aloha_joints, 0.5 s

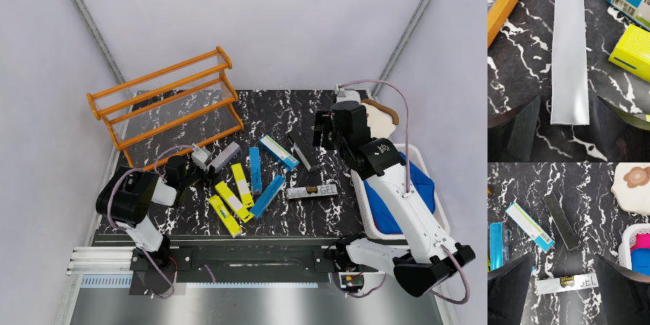R joints 25 65 77 -47 21 15, 302 -219 303, 84 0 -54, -1 -100 -1, 68. L joints -14 97 20 52 24 11, 337 159 26, 71 -59 -38, -64 -77 -1, 62. Camera -170 9 941, 51 2 -86, 1 -100 -2
[-0.242, 1.691, 0.349, 0.908, 0.419, 0.196, 0.74, 0.441, 1.130, 1.347, -0.827, 0.374, 0.263, 0.81]

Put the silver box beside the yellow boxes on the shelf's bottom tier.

[-0.246, 1.636, 0.360, 0.841, 0.418, 0.193, 0.38, 0.441, 1.130, 1.347, -0.827, 0.374, 0.263, 0.80]
